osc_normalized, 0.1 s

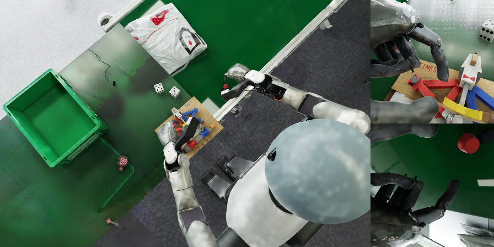R 411 -297 11, 2 4 -100, 100 3 2, 55, tips 96 90 104, 39 160 136, 15 103 70, -4 109 76, -20 105 68. L 409 55 110, 0 -51 -86, -100 2 -1, 21, tips 93 -109 96, 40 -138 132, 15 -102 70, -3 -112 70, -17 -107 70. Camera 246 168 1236, 14 -12 -98, -68 -73 -1

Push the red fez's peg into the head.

[0.007, 0.006, -0.020, -0.009, 0.013, 0.000, -0.17, 0.000, 0.000, 0.000, 0.000, 0.000, 0.000, 0.000, 0.000, 0.000, 0.000, 0.000, 0.000, 0.000, 0.000, 0.000, 0.000, 0.000, 0.000, 0.000, 0.000, 0.000, 0.41, 0.000, 0.000, 0.000, 0.000, 0.000, 0.000, 0.000, 0.000, 0.000, 0.000, 0.000, 0.000, 0.000, 0.000, 0.000]
